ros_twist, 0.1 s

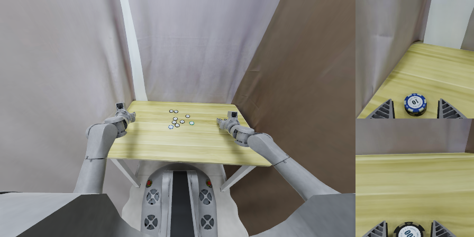R 482 -327 21, 86 -9 -50, -11 -99 0, 51. L 469 369 81, 83 26 -50, 30 -96 0, 51. Base. Camera -110 25 571, 74 -1 -68, 0 -100 1

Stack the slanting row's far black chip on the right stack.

right_twist: {linear: {x: -0.005, y: 0.017, z: 0.022}, angular: {x: -0.01, y: -0.02, z: 0.02}}
right_gripper: {position: 0.052}
left_twist: {linear: {x: 0.000, y: 0.000, z: 0.000}, angular: {x: 0.00, y: 0.00, z: 0.00}}
left_gripper: {position: 0.052}
cmd_vel: {linear: {x: 0.000, y: 0.000}, angular: {z: 0.00}}
